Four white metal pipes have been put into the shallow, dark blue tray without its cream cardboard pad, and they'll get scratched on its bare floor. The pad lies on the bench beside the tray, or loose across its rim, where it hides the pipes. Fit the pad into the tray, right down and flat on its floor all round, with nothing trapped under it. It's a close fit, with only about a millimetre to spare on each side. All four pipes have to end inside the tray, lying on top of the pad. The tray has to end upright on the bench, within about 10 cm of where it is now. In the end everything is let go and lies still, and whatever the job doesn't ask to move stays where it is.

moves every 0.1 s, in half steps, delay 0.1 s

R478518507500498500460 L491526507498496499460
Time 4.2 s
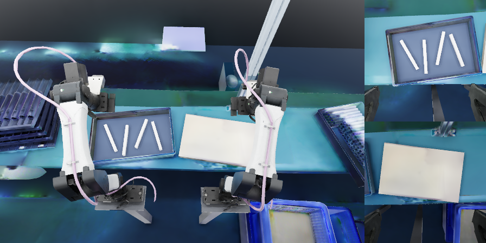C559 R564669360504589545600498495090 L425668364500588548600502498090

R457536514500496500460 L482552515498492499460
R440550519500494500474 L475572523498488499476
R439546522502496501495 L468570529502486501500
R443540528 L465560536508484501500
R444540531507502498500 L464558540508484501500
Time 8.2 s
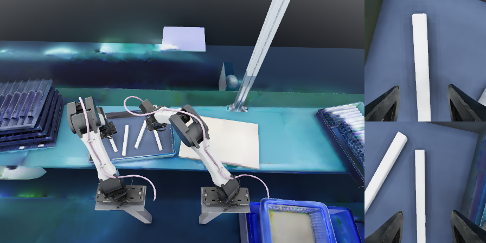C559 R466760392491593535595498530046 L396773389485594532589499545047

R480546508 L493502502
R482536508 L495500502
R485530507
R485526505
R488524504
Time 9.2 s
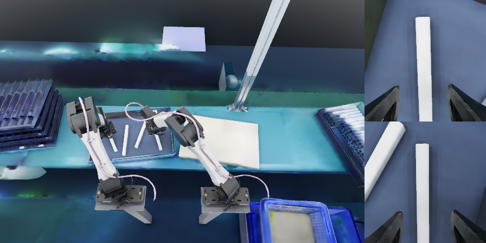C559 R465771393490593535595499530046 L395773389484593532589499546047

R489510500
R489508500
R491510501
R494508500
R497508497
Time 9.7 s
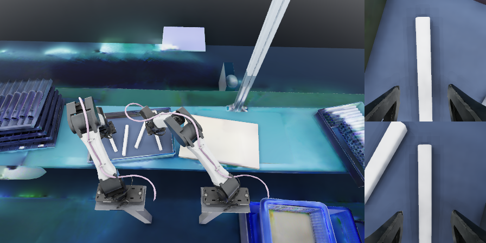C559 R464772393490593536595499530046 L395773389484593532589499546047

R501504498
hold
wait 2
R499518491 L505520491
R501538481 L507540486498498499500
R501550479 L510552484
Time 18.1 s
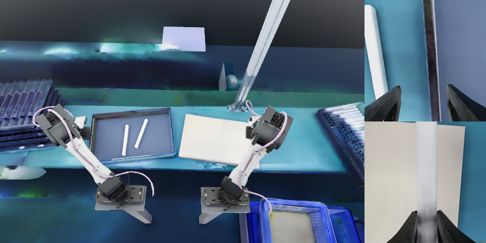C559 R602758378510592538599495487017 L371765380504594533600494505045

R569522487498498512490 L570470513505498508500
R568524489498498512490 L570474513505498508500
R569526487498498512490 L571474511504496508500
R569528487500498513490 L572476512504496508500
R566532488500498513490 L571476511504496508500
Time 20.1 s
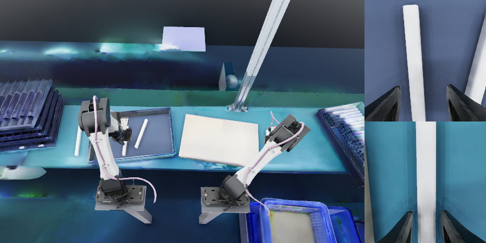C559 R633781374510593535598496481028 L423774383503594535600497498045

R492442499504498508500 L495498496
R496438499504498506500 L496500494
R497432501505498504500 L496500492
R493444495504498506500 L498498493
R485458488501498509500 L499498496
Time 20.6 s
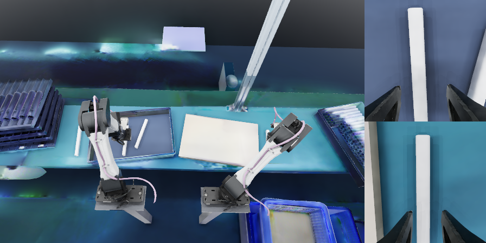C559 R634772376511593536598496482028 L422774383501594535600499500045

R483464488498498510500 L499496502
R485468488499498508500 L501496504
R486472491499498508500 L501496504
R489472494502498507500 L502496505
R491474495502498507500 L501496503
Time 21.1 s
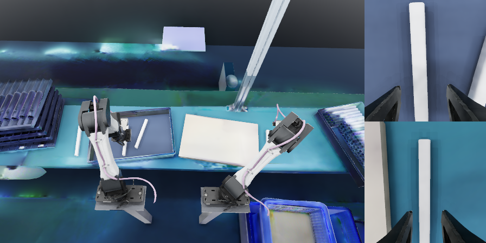C559 R633766375509593535598497482028 L422774382501594535600499501045

R491474495502498505500 L501496504
R493472495 L501496504
R494476498 L501496504
R493482495 L499496504
R491488495502498505500 L499496504
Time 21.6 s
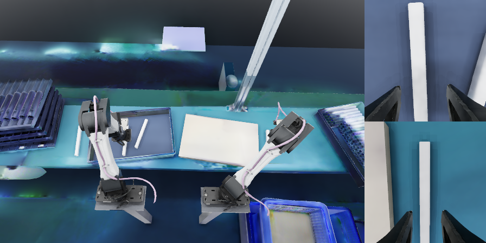C559 R633763375509593535598497482028 L422774382501594535600499500045

R491490495502498505500 L499496502
R493490495502498505500 L499496502
R493490495502498505500
R495492496
R494496498
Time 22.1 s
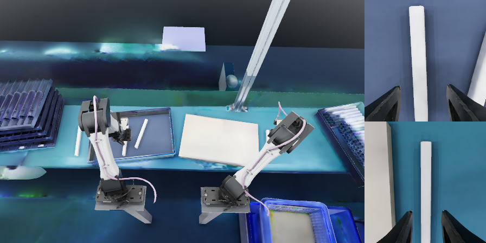C559 R633763375508593536598499482028 L422774383501594535600499500045

R494500498
R496502499
hold
hold
hold
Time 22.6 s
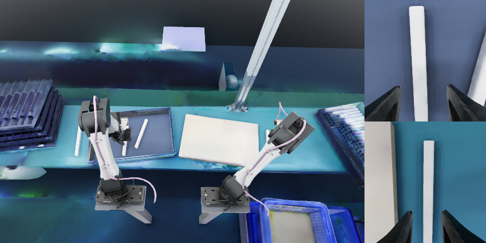C559 R632762374506593536598500483028 L422773383501594535600499500045

hold
L493520502
L483540505500498500500
L486552503
L488560498
L494550494
L495540496
L496528501
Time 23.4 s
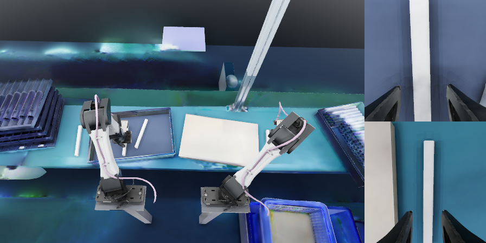C559 R632762374506593536598500483028 L421780382500594535600499502045

L496522499
L495518496
L496518494
L496520492496500499487
L496520492496500499487
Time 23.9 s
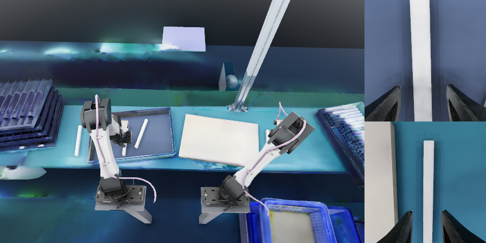C559 R632762374506593536598500483028 L421781383500593537600500501040

L498518493496500499492
L499510496
hold
hold
L501500503500500500475
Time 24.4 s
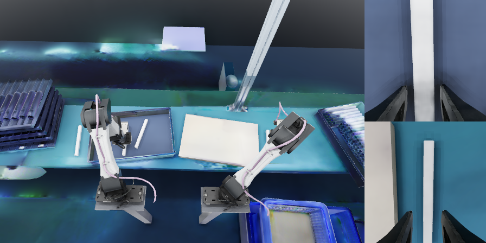C559 R632762374506593536598500483028 L420783382500594535600499502032

L502500501500500500475
L503460499500500500488
L503418497500500500491
L503378497500500500491
L501352503502500501491
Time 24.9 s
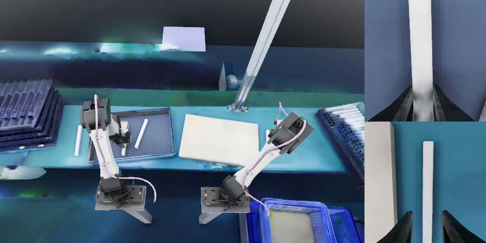C559 R632762374506593536598500483028 L420775383500593536600500502017

L501398496
L506456477491500497490
L508500467484500496490
L508506471486500497490
L504502482492500497490
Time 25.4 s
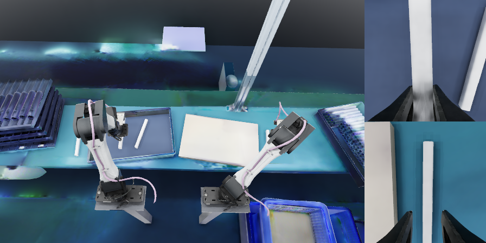C559 R632762374506593536598500483028 L420763384500593537600500501017

L503498491
L502496494
L501496498
L500494500
L499494504
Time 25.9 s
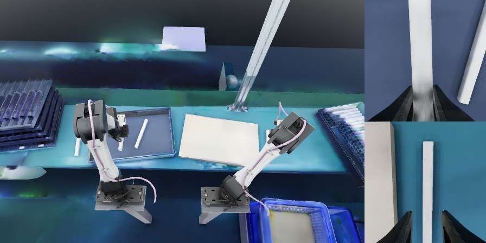C559 R632762374507593536598500483028 L420763382501594534600499501017

L499494504
L499494504
L501494504
L499494502
L499496502
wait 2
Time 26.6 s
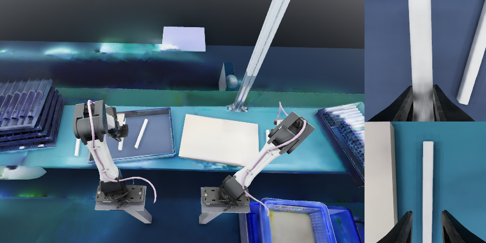C559 R632762374507593536598500483028 L420762383500594535600499501017

hold
R470500502500500500518 L471502498
R438500505502500501518 L442500496500498500490
R416500503502502501510 L420500497
R402494511 L416500501
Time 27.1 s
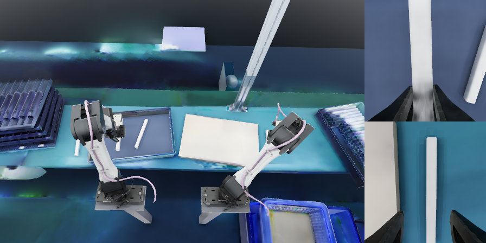C559 R626763372505593536598501482045 L412762381500594535600499505017

R408488520507502498500 L421502507499504502490
R414488520507504498500 L428508504
R417490517507506498500 L429516495494506498490
R416492514505506498500 L429522491493506495490
R415492512505506498500 L431522492493506495490
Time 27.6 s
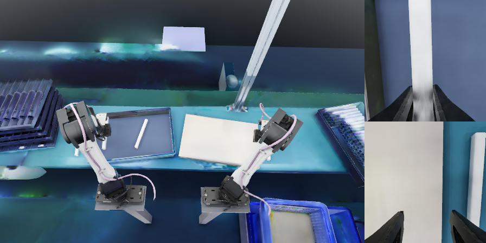C559 R607763375505593537599502483045 L394760382497593538600500508017

R413492511507506498500 L430520494495506496490
R415492512507508498500 L432518494495506496490
R415494512506508500500 L434520493493506495490
R415494512506508500500 L432520494494506494490
R415492512506508500500 L433522492494506494490
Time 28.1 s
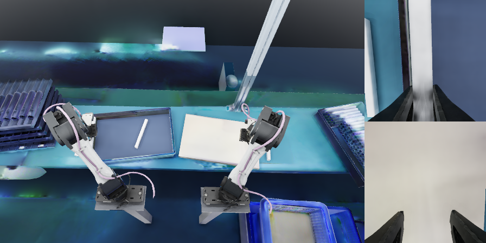C559 R591762376504592539599503483045 L378759382496592538600501509017

R416494508505508498500 L435522491494504494490
R416494508505508498500 L435524491494504494490
R416494508507508498500 L435524491495504492490
R417494506506510500500 L436524494495504492490
R417494506506510500500 L435528491495504492490
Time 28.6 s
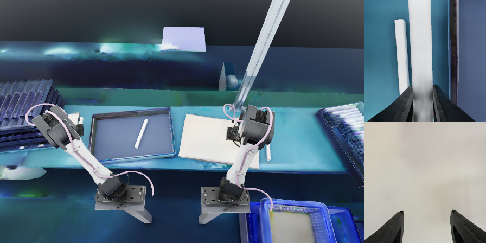C559 R571762378504591541599503484045 L358759382494592538599502510017

R417494506506510500500 L437532492495504492490
R420494505506510500500 L440536491495504490490
R418494502504512499500 L456560492493504489490
R418496502504512499500 L473582492493504489490
R421496501504512499500 L488598493493506489490
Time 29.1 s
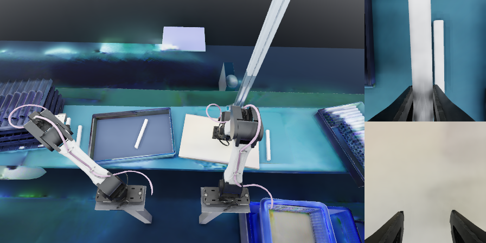C559 R555761380503591542599505484045 L343761381493592538599502512017

R421496501506512500500 L504606495495506490490
R421496501506512500500 L507604498496504492490
R422496504507512498500 L506598502
R421498505505512498500 L499580508
R422498510505512498500 L497562509
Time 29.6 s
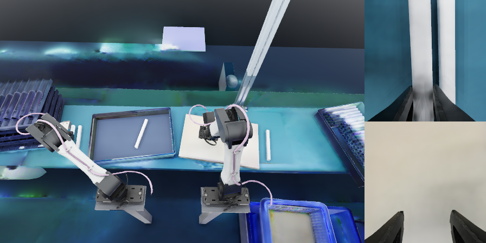C559 R536760381502589545598506483045 L343778379499594534599498510017

R425506502503512499500 L496548511
R428514493499512497500 L496536511
R430520487495512496500 L498530510
R430518487496512494500 L502528505
R429516489498512495500 L505526504503502497514
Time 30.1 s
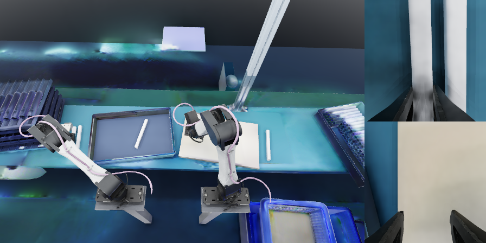C559 R518758385501587549598509482045 L342782380497594535599499510017

R430518487498512495500 L505526504501502496511
R435520487496512494500 L506524502501502496509
R436520489496510492500 L506486500
R436518489496510492500 L505448498
R436520487499510491500 L505420498
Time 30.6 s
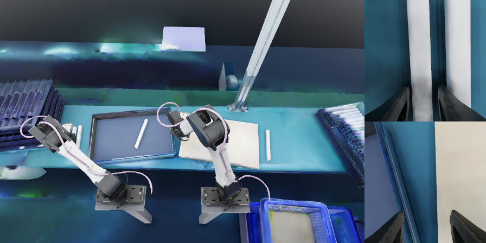C559 R499758386500587550598511481045 L342784380498593536600498509028

R435520487499510491500 L505390498
R435522485497508490500 L499370502
R436522487497508490500 L499366502
R436522487497510490500 L506404496
R436524487498510489500 L512444490
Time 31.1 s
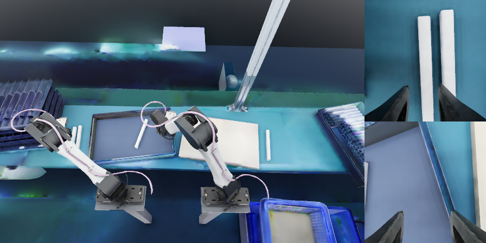C559 R481758388499586551597513480045 L341768382497593537600499509028

R440524484498508489500 L515474488495500496500
R442526485498508489500 L515482488
R442526485498508487500 L510480491
R443526488500508487500 L506478494
R442526485500508487500 L500478500
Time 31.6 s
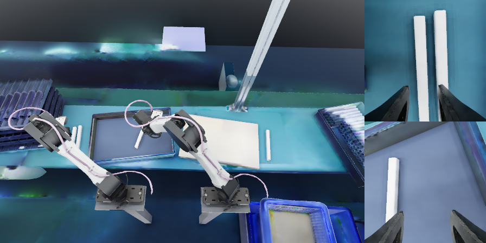C559 R462757390498585553597515479045 L343766380500594535600497509028

R442528483498506487500 L497482503
R443530486498506487500 L497494501
R457544484499506485500
R473556482497506484500 L501506496
R488564481498506482500 L501506498
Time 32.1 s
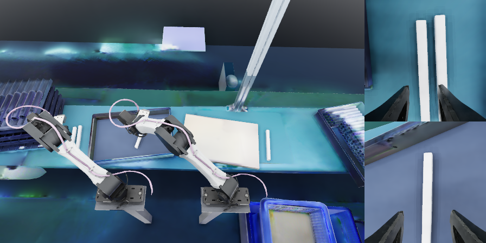C559 R445758391497584554596518478045 L343763380499593536600498509028

R498562482498506482500 L501504498
R500554483499506485500 L500504500
R504542484500504487500 L500504500
R508538484500504487500 L500504500
R514540486500502487500
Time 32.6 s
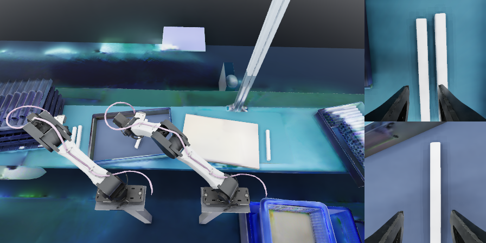C559 R440764390500585553596515476045 L342763380498593535600498509028

R514544486502502488500
R516548487502502488500
R514548486502502488500
R511546487502502490500
R509536488503502491500
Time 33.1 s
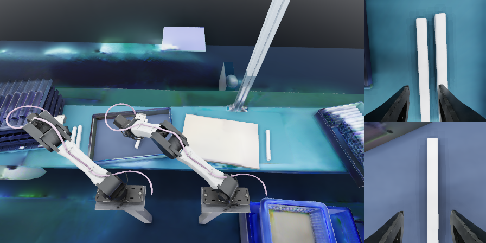C559 R441768390502585552596513476045 L342763380498593535600498509028

R506528489505502493500
R505522491505502493500
R505522491505502493500
R505522491505502493500
R506522489503502492500
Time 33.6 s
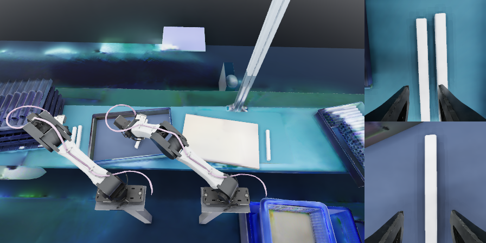C559 R441769390502585552596513476045 L342763380498593535600498509028

R505520491503500492500
R505514493
R504506499
hold
hold
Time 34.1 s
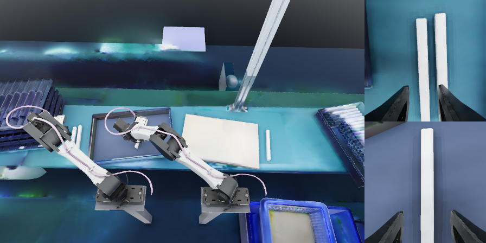C559 R442772389505584554597510476045 L342763380498593535600498509028

hold
hold
R493518502503500514500
R484536503505502527500
R487546500504502525500
R483532500503500522500
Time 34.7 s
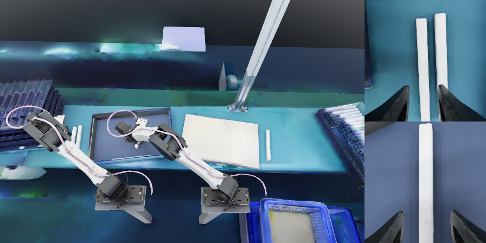C559 R443776388502584555596513475045 L342763380498593535600498509028

R478518503502498518500
R491524495500498513500
R500526489495498507500
R505524487494498504500
R502518490494498504500
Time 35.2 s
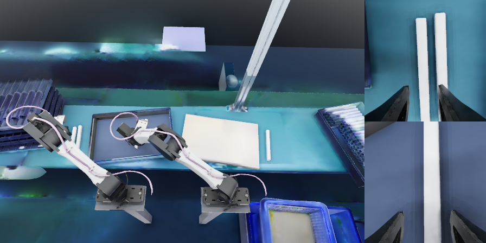C559 R440778389497581558595521476045 L343763380499594535600498509028

R502514490494498504500
R502514490495498502486
R502514488493498502486
R502512490495498502492
R500508494
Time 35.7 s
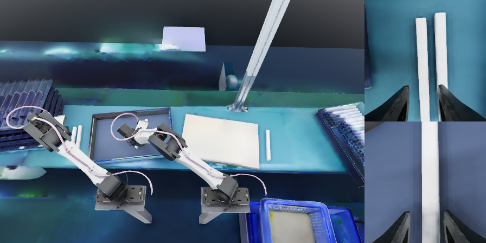C559 R441780388496582557595522476032 L343763380499594535600498509028

R499504496
R497496501
R497498503500500500494
R499502502500500500494
R497502501500500500477
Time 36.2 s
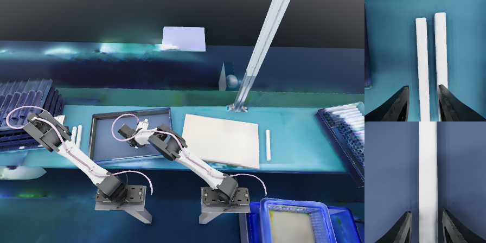C559 R441781387495583556595522476027 L343763380499594535600498509028

R499502502500500500480
R499464502500500500489
R499426502500500500490
R499388502500500500490
R494354504
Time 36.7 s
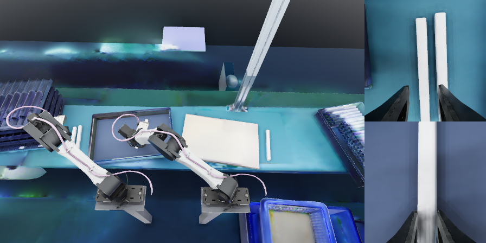C559 R442780386496584554595520476018 L343763380499594535600498509028

R485364512505500504490
R486398514507502505490
R495444507
R504472501
R503472503
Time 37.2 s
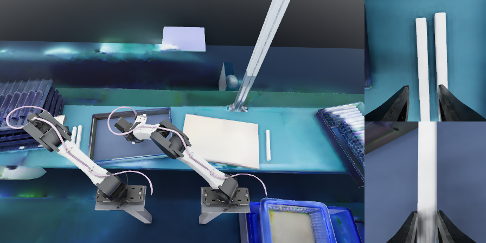C559 R440766387495583555595522476018 L343763380499594535600498509028

R500470506
R499470508
R495470509
R494470511505500504490
R491472512505500504490
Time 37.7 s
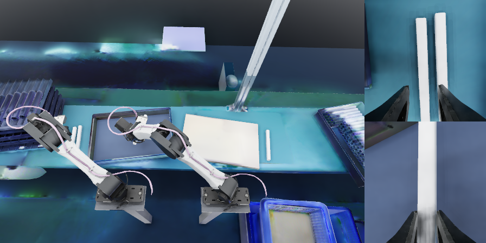C559 R441765386496584554595520476018 L343763380499594535600498509028

R493480508
R496492505
hold
hold
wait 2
R500504500
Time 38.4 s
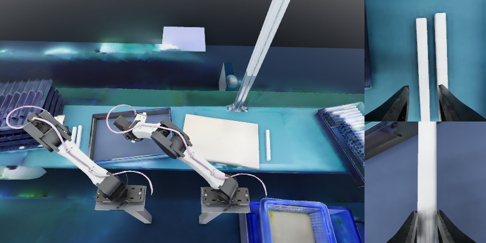C559 R440762388495583556594522476018 L342763380499594535600498509028

R501506498
R501506498
R501506498
R501506498
R501506498
R500506500
R502506501
R502506501
R531506496 L531500503499502497540
R560506492499500497490 L561500503499502497540
R586502491 L585500501497504497540
R587484502502500501490 L596486505497504497522
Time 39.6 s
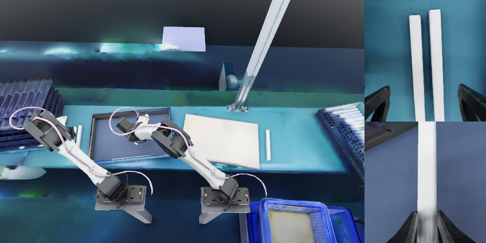C559 R447765385498584554595518476018 L348766379501594534600496508072

R577470511506500506490 L579464516501502503512
R567468509505498508490 L565454520504500508500
R567476503504496508490 L565458513502500505500
R570482500502496507490 L571468509
R573486497500494506490 L574474506499498502500
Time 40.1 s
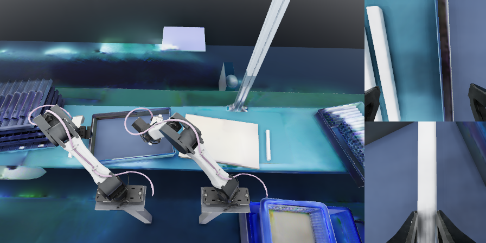C559 R466763384501584555596516475018 L367766381506595531600492503089

R573488497500494506490 L577476505499498502500
R572486496502494507490 L576474507499498502500
R570486496502494507490 L574474506501498503500
R570488494502494507490 L574474506501498503500
R572488496502494507490 L576476507499498502500
